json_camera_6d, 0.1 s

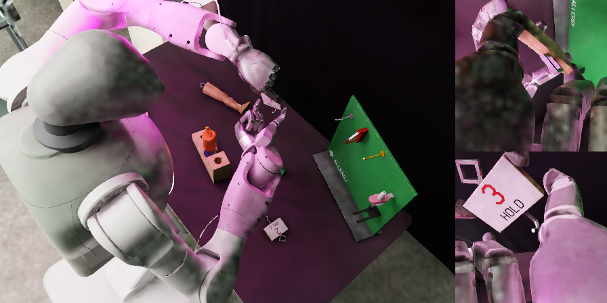R 129 -138 1115, 47 -88 6, 74 35 -57, 81, tips -60 -51 201, -59 -149 199, -26 -78 97, -6 -81 91, 13 -87 80. L 129 -170 1104, 49 28 82, 75 35 -57, 62, tips -57 64 195, -60 141 196, -28 80 95, -8 83 91, 11 89 81. Camera 1156, 0 -51 -86
{"right": {"position": [0.129, -0.138, 1.115], "rotation": [-0.477, -0.312, -0.822, 0.744, 0.354, -0.567], "gripper": 0.081, "thumb": [-0.060, -0.051, 0.201], "index": [-0.059, -0.149, 0.199], "middle": [-0.026, -0.078, 0.097], "ring": [-0.006, -0.081, 0.091], "little": [0.013, -0.087, 0.080]}, "left": {"position": [0.129, -0.170, 1.104], "rotation": [0.449, -0.893, 0.039, 0.746, 0.351, -0.565], "gripper": 0.062, "thumb": [-0.057, 0.064, 0.195], "index": [-0.060, 0.141, 0.196], "middle": [-0.028, 0.080, 0.095], "ring": [-0.008, 0.083, 0.091], "little": [0.011, 0.089, 0.081]}}

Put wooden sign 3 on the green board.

{"right": {"position": [0.131, -0.141, 1.114], "rotation": [-0.477, -0.312, -0.822, 0.744, 0.355, -0.566], "gripper": 0.080, "thumb": [-0.060, -0.051, 0.201], "index": [-0.059, -0.148, 0.199], "middle": [-0.026, -0.078, 0.097], "ring": [-0.006, -0.081, 0.091], "little": [0.013, -0.087, 0.080]}, "left": {"position": [0.129, -0.170, 1.104], "rotation": [0.449, -0.893, 0.039, 0.746, 0.351, -0.565], "gripper": 0.020, "thumb": [-0.057, 0.063, 0.195], "index": [-0.060, 0.141, 0.196], "middle": [-0.028, 0.080, 0.095], "ring": [-0.008, 0.083, 0.091], "little": [0.011, 0.089, 0.081]}}
